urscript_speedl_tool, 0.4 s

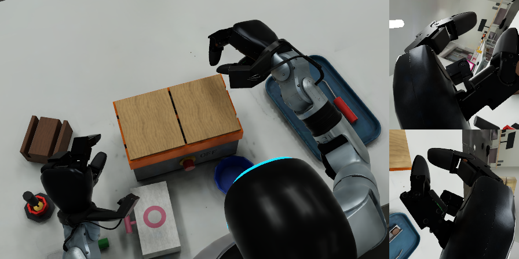R 46 792 513, -50 86 -1, -60 -34 73, 6, tips 14 82 127, 14 90 128, -36 41 63. L -178 815 351, 22 35 91, 6 93 -37, 36, tips 3 -67 130, 2 -108 132, -41 -45 60. Camera 950, 0 90 43, 100 0 0

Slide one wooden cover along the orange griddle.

speedl(in_tool([0.067, -0.080, 0.040, 0.70, -0.70, -0.09]), a=5) # right
rq_move(255) # right
set_thumb([0.001, 0.008, -0.003]) # right
set_index([0.002, -0.007, -0.003]) # right
set_middle([0.000, 0.000, 0.000]) # right
speedl(in_tool([-0.001, -0.003, -0.001, -0.01, 0.00, 0.01]), a=5) # left
rq_move(167) # left
set_thumb([0.000, 0.000, 0.000]) # left
set_index([0.000, 0.000, 0.000]) # left
set_middle([0.000, 0.000, 0.000]) # left
